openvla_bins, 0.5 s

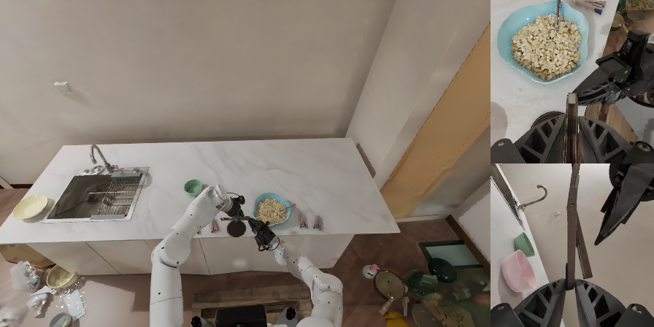R 24 302 1262, -72 -62 29, 40 -73 -56, 7. L -14 270 1219, 49 48 73, 34 67 -66, 12. Camera 1250, -2 -69 -72

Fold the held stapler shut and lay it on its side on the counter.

128 128 128 128 128 128 0 128 128 129 128 128 128 40
